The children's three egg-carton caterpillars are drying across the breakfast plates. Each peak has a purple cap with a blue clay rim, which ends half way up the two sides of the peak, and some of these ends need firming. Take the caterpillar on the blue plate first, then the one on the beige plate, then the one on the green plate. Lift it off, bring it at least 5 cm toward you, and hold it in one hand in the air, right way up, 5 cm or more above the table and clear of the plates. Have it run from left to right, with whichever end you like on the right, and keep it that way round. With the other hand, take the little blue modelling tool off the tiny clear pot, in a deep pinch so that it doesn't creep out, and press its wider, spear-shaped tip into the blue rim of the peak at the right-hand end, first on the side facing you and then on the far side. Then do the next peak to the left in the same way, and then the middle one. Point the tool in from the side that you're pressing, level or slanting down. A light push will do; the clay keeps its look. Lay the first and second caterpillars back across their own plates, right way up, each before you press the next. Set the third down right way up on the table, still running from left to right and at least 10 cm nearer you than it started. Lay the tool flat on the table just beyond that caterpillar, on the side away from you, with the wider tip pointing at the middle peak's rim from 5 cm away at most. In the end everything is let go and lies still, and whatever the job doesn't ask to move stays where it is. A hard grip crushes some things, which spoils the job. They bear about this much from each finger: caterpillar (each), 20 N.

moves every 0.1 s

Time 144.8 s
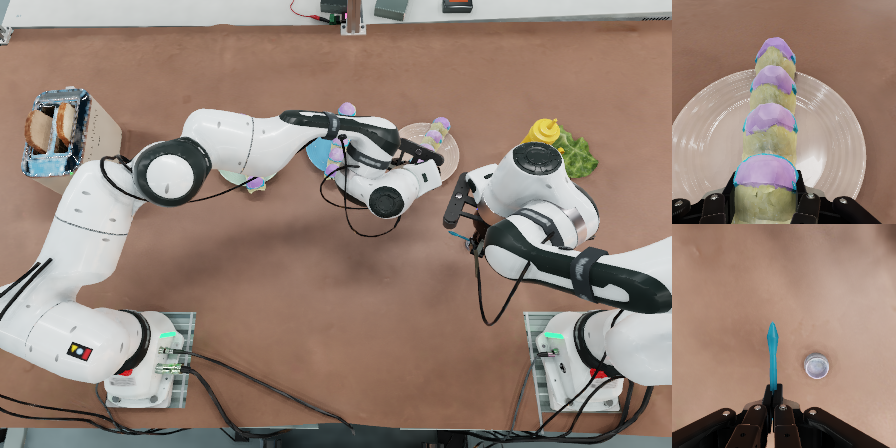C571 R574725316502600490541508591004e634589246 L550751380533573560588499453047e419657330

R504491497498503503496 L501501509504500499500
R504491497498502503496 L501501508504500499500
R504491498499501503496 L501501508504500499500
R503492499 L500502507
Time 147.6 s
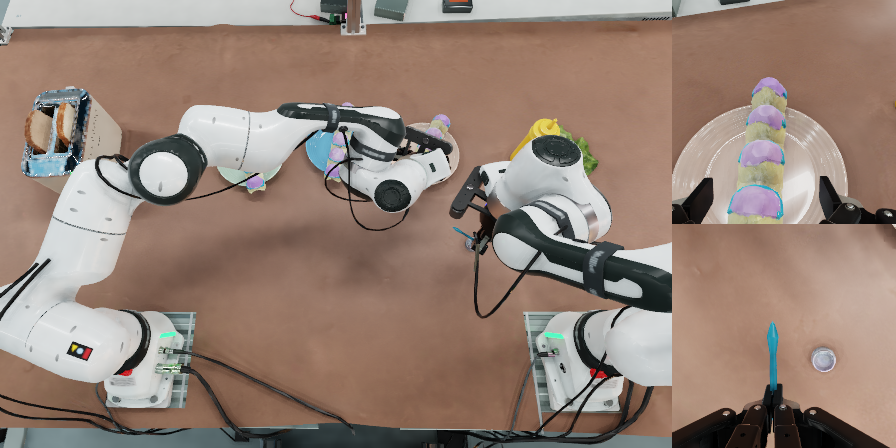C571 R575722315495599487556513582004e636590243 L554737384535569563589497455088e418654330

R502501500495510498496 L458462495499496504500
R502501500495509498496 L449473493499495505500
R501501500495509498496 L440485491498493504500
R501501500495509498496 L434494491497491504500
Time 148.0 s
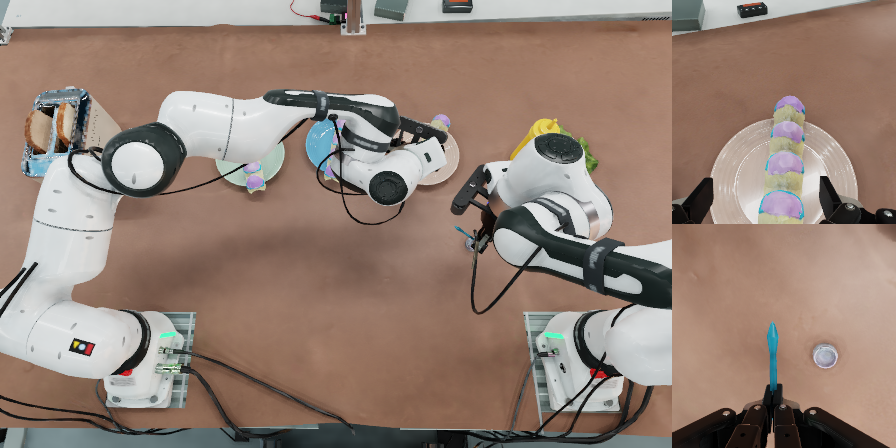C571 R575722315494599485561515578004e636590243 L545729385531569565591498460088e413646331

R500501500495509498496 L430499490497489503500
R500501501495509498496 L428501489497489503500
R500500501495509498496 L428500489498488503500
R500500501495509498496 L428499489498488503500
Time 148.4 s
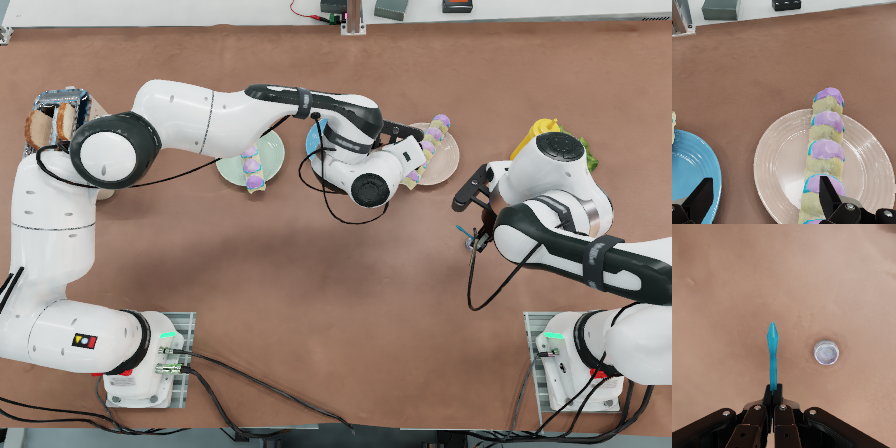C571 R575723315493599484566516573004e636590243 L531730385524571567595497469088e405638332

R499500501495509498496 L427498489498488503500
R499499501495509498496 L427498489498488503500
R499499501495509499496 L426498490499488504500e471453481
R499499501495509499496 L426498490499488504500e472453479
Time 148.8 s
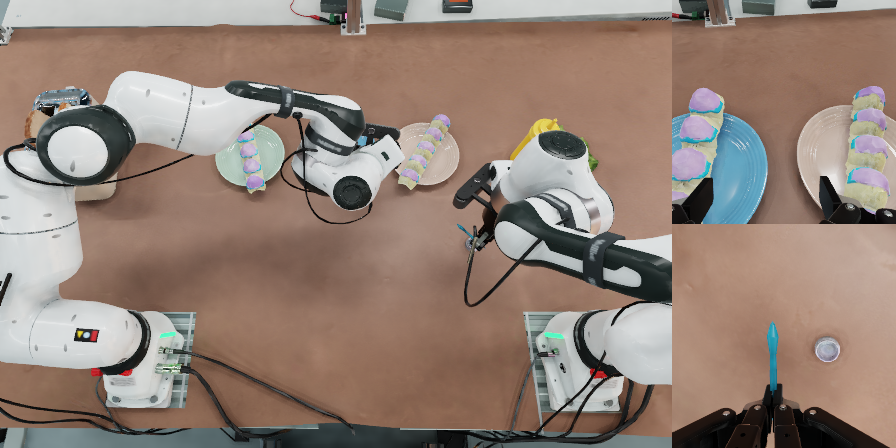C571 R576723315492598483571517569004e636590244 L517730384517572568598497480088e398631331

R499499501495509499496 L425498490499487504500
R499500501495509498496 L425498491499487504500
R499500500495509498496 L424498491499487504500
R499500500495509498496 L424498491499487503500
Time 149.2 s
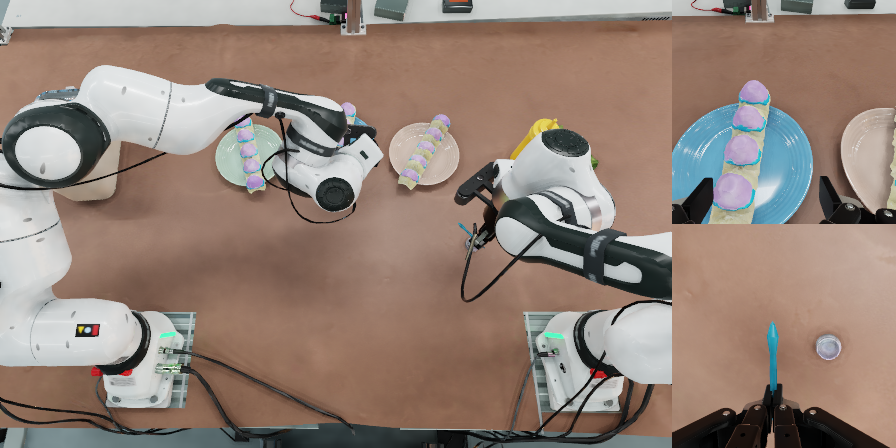C571 R575723315491598482574518564004e636590244 L504730384510572568599497489088e392624328

R499500500495509498496 L425499490499487503500
R499499501495509498496 L425499490499487503500
R499499501495509498496 L425500489499487504500
R499499501495508498496 L425499489499486504500
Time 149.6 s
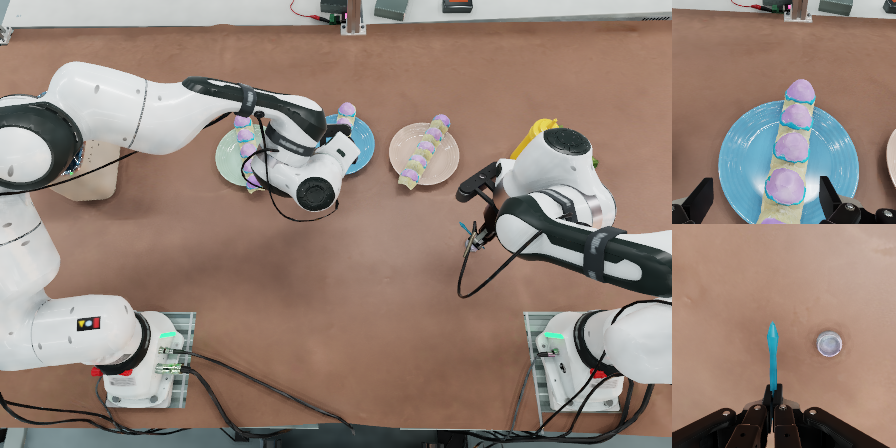C571 R575723315490598481579519558004e635590244 L487730384502573568600497501088e385618325

R499499501495508499496 L425499489499486504500e484461465
R499499501495509499496e490499505 L425498489499486504500e485461462
R499500501495509499496e490499505 L426498489499487503500
R500500501495509498496 L427499489499488503500
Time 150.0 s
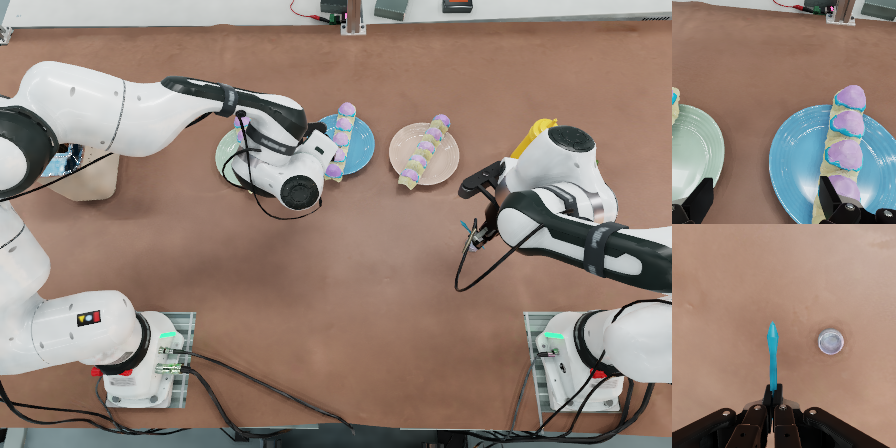C571 R576723315487597480582522553004e635590244 L471730384493574567599498513088e380612320

R499500500495509497496 L427501488499489502500
R498500499495508497496 L427503488499489502500
R497500499495508498496 L429507487498491502500
R497499499496508498496 L433508486498492502500
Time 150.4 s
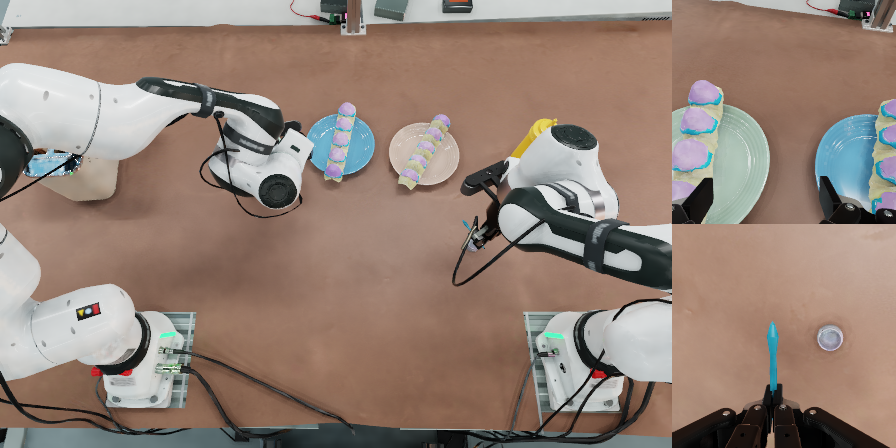C571 R576723315486597479585522547004e634590244 L456731384487574566598498521088e375607315

R498500500496507498496 L439508486499494502500e497473463
R498500500496506497496 L447507487499495502500
R499500500496505497496 L457504488500496502500
R498500499496505498496 L462503490501497502500
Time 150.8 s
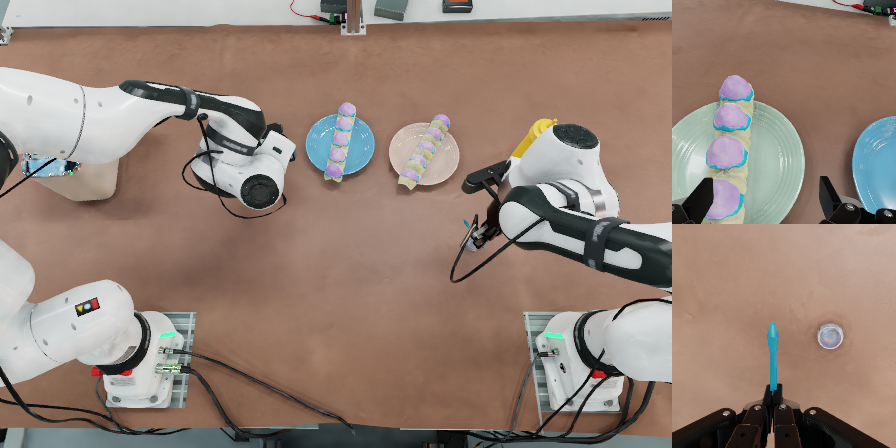C571 R576723315485597479587523543004e634590244 L446733383485575565597499524088e373604311

R498500499496505498496 L465503491
R498500499496505498496 L467504492
R498500500497505498496 L468504493
R497499501498504499496 L469504493
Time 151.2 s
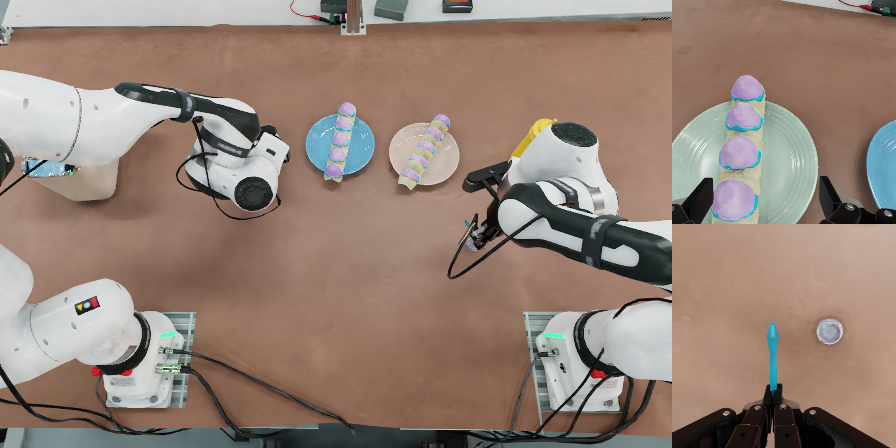C571 R576723315486596477589522539004e633590244 L442734382484575565597499525088e372603309

R497500501498503500496 L470504493
R498500500 L470504493
R499500500499502500496 L471503493
L474502493
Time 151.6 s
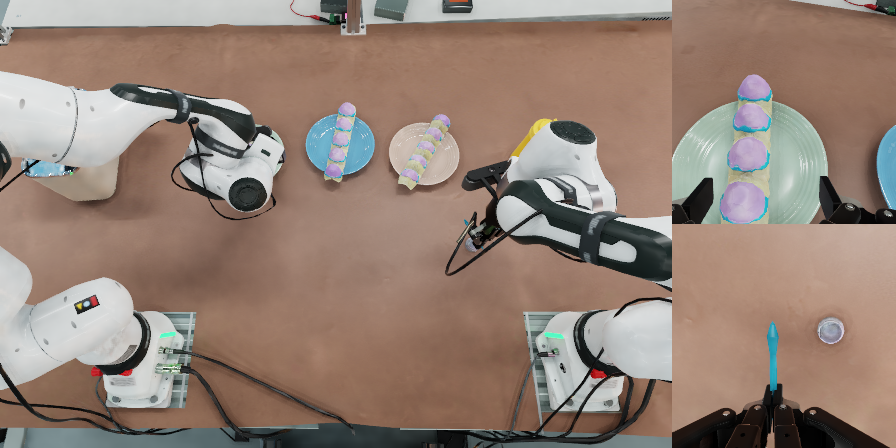C571 R575723315486596476590523536004e633590245 L440735382484575565597499525088e371602308

L477501493
L479501493
L480501493
L481499495
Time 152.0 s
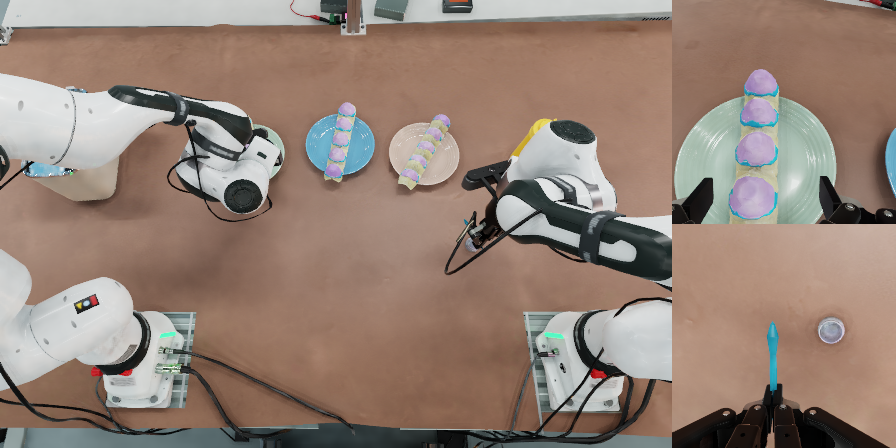C571 R575723315485596476591523536004e633590245 L437737380484575564597499526088e371602307

L486496498
L492493502
L498493504
L501495503
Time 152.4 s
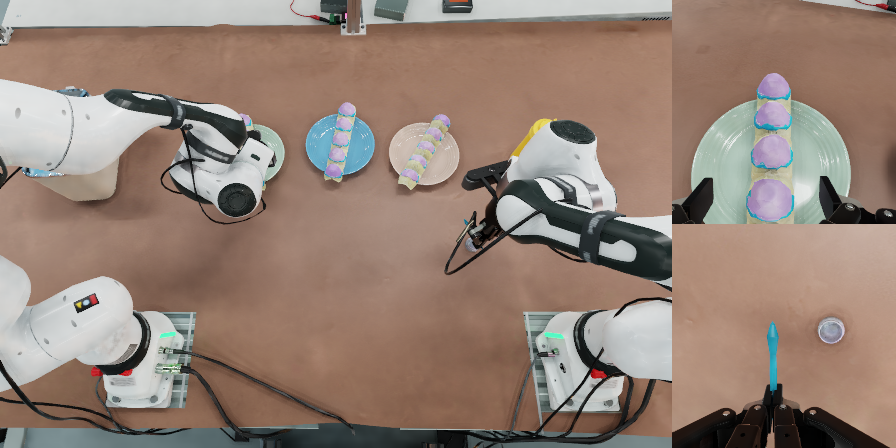C571 R575723315485596476591523536004e633590245 L433735380482574565597500526088e373599303

L503499502
L503501500
L504502499
L504502499
L504502499
L503502499
L503503499
L502503500
L502503500
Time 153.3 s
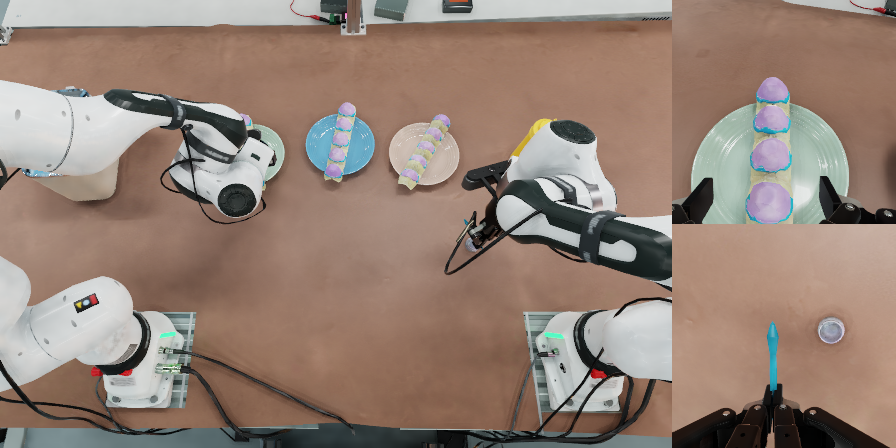C571 R575723315485596476591523536004e633590245 L434735381483573566597500526088e373599303

L502503500
L502503500
L501503500
L501503500
L500502501
hold
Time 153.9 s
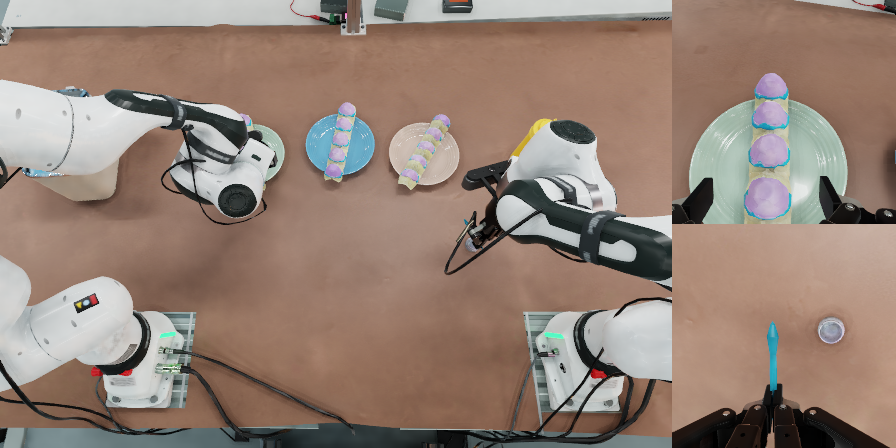C571 R575723315485596476591523536004e633590245 L434736380483574565597500526088e373599303

L499500503
L499499503
L500499503
L500499502
